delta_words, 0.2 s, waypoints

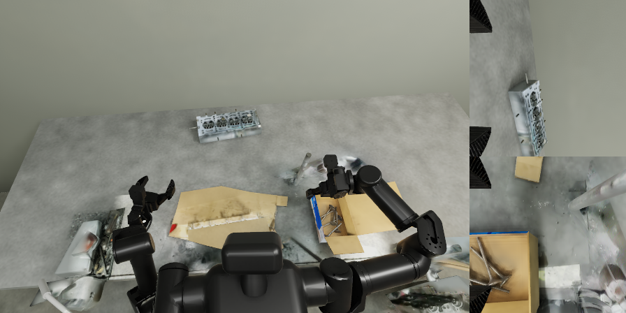R 357 1104 508, -2 98 18, 100 2 1, 105. L -346 991 556, 16 27 95, 99 0 -17, 105. Camera 1244, -2 83 55, 100 3 0

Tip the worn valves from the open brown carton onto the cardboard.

R left 6 up 2 away 4 ccw 2 tipright 1
